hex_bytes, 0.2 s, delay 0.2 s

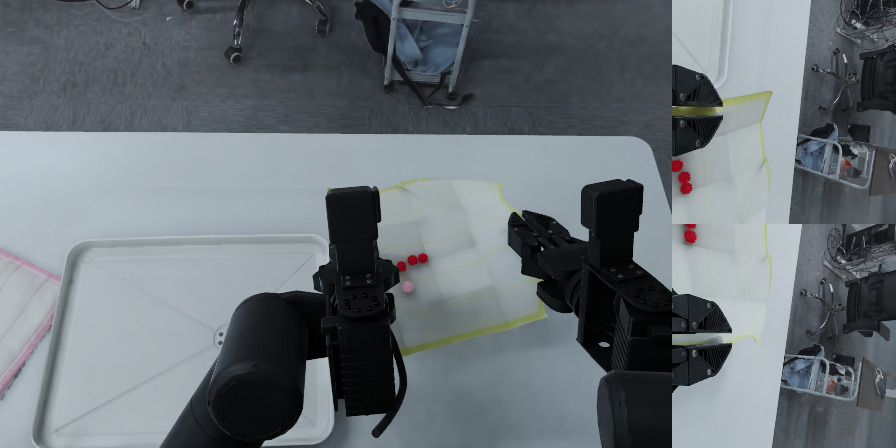R 243 636 338, -16 59 79, 98 0 20, 11. L 21 631 306, -1 66 75, 100 -6 7, 10. Camera 784, 0 88 47, 100 0 0

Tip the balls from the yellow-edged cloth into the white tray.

80D6A57E47D77F681AFFF8206A27D4804800808FFF
